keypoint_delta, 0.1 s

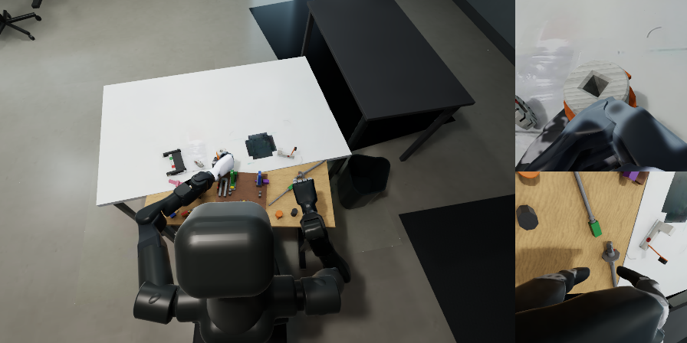R 181 959 441, -1 87 49, -35 -47 81, 28, tips -22 106 164, -24 154 181, -27 98 112, -46 102 113, -63 103 107. L -155 1061 644, -31 67 67, 94 15 30, 53, tips 47 100 159, 49 174 163, 42 111 102, 62 113 95, 77 117 89. Camera 1125, 1 88 47, 100 -2 0

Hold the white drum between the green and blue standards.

R500500500502502496498497505t500501500i500500500 L500447494470500484563520512i500500500r500500500
